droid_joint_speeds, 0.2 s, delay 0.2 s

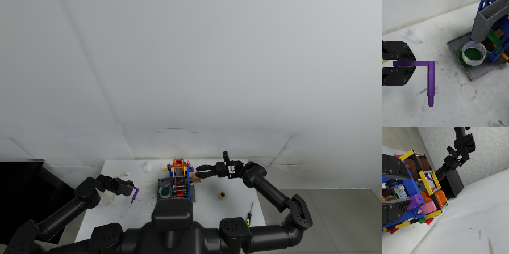R joints -59 -89 63 -122 -89 22 48, 376 -130 290, 6 95 -32, 91 -18 -37, 39. L joints -72 106 -73 -142 3 11 -59, 338 301 176, 36 -21 -91, -81 41 -41, 11. Camera -91 -56 1232, 67 -3 -74, -2 -100 2

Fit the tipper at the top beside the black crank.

[-0.43, 0.29, -0.36, -0.13, -0.72, 0.96, -0.78, 0.63, -0.09, 0.04, 0.10, -0.13, -0.14, -0.20, 0.05, 1.00]
